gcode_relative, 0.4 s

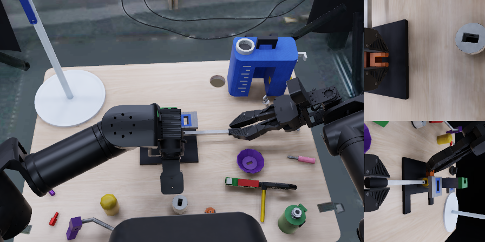R 524 -175 53, 1 86 -51, 100 -1 0, 18. L 479 12 53, 43 -2 -90, 3 100 -1, 25. Camera 19 0 906, 54 -3 -84, -5 -100 0

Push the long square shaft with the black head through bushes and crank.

T1 G91 G1 X0.0 Y0.0 Z0.0 A0.0 B0.0 C0.0 S0.0
T2 G91 G1 X7.8 Y-0.1 Z0.0 A0.1 B0.0 C1.0 S0.0
